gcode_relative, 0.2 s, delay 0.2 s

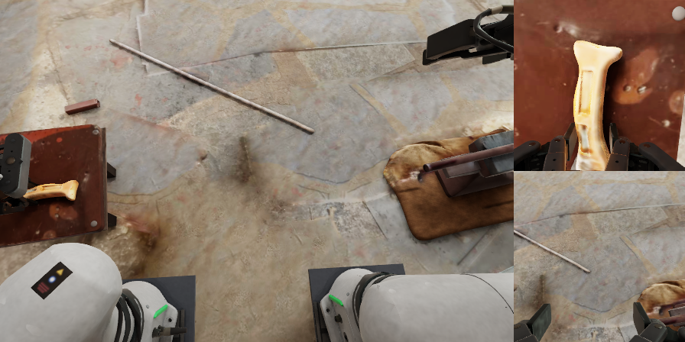R 349 -313 550, 48 1 -88, -1 -100 -1, 89. L 277 503 214, 0 -1 -100, -99 -14 0, 41. Camera 65 3 861, 36 -5 -93, -6 -100 3

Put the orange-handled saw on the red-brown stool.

T2 G91 G1 X4.5 Y0.8 Z9.7 A0.0 B0.0 C0.0 S63.9
